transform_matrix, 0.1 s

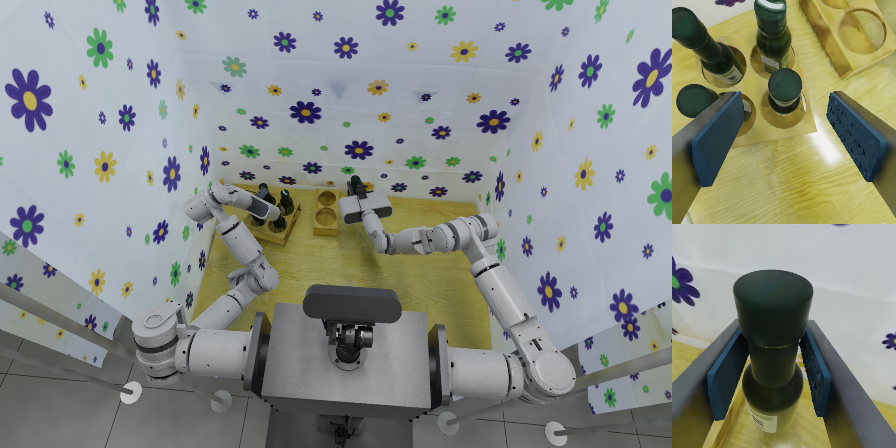R 657 4 177, 90 27 -33, 29 -96 0, 31. L 522 282 196, 43 -20 -88, -43 -90 -1, 55. Camera -172 13 1298, 51 3 -86, 7 -100 0
right matrix: 0.320 0.287 0.903 0.657 0.095 -0.958 0.271 0.004 0.943 -0.001 -0.334 0.177; gripper: 0.031
left matrix: 0.789 -0.435 0.434 0.522 -0.385 -0.900 -0.203 0.282 0.478 -0.007 -0.878 0.196; gripper: 0.055

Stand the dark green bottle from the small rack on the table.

right matrix: 0.332 0.241 0.912 0.650 0.080 -0.971 0.227 -0.017 0.940 -0.002 -0.341 0.128; gripper: 0.017
left matrix: 0.786 -0.439 0.436 0.521 -0.388 -0.899 -0.205 0.283 0.482 -0.008 -0.876 0.195; gripper: 0.054
